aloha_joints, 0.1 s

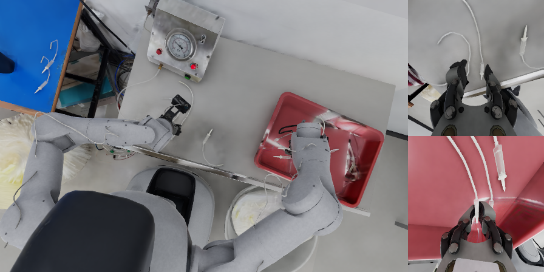R joints 30 -57 -91 -72 130 39 9, 398 -495 28, -9 -16 -98, -98 -16 12, 8. L joints 25 -66 -11 -107 40 52 -82, 373 23 97, 29 -8 -95, -43 -90 -5, 36. Camera 289 -120 1092, 6 1 -100, 25 -97 0
[0.430, -1.154, -0.199, -1.869, 0.693, 0.900, -1.437, 0.29, 0.531, -1.004, -1.591, -1.262, 2.266, 0.683, 0.162, 0.07]

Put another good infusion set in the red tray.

[0.437, -1.341, -0.171, -1.746, 0.705, 0.938, -1.422, 0.30, 0.526, -1.020, -1.607, -1.254, 2.274, 0.675, 0.171, 0.00]
